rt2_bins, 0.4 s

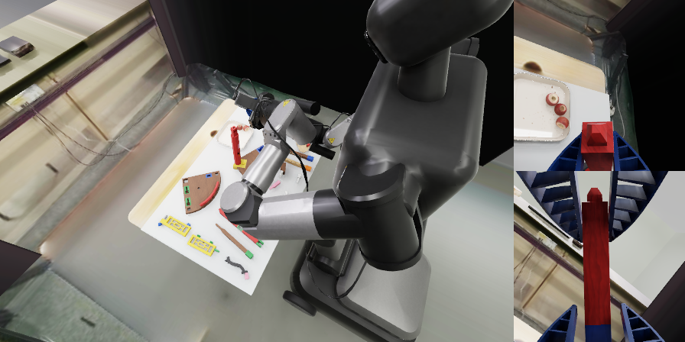R 402 -156 250, 98 12 17, -2 -76 65, 33. L 427 -113 299, 76 -43 -49, -1 -76 65, 20. Camera 104 436 910, 24 -45 -86, -88 -47 0

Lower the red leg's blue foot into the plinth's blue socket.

0 118 127 126 128 128 128 171 128 128 128 128 128 128 255
